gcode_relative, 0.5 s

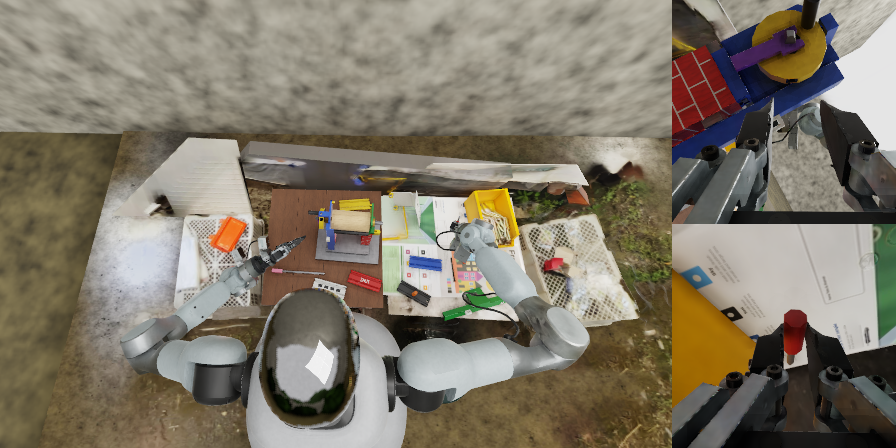R 505 -493 63, 44 -12 -89, 38 92 6, 13. L 397 97 208, 45 -85 29, -50 3 87, 29. Camera 63 -34 1337, 33 1 -94, 3 -100 0

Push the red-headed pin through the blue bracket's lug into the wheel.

T1 G91 G1 X-16.0 Y94.7 Z80.7 A19.8 B6.3 C-10.5 S0.0
T2 G91 G1 X12.5 Y2.0 Z9.3 A1.8 B-2.1 C-3.3 S28.1
